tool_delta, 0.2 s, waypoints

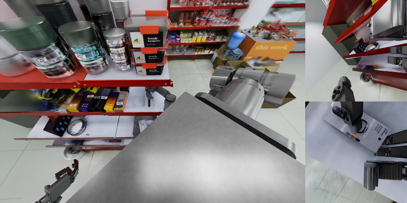R -24 667 551, -5 98 -19, 0 -19 -98, 48, tips -58 -64 138, -72 -122 139, -47 -136 136, -6 -90 65. L -652 830 -16, -92 28 28, 35 22 91, 129, tips -62 47 147, -94 191 126, -74 219 119, -11 105 32. Base. Head -45 55. Camera 1012, -1 81 58, 100 2 0

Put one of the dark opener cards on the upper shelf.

R499499503499500502501t500499499i499499500m500501500r500500499 L500500500500500500500t500500500i500500500m500500500r500500500 B500500500 E500500
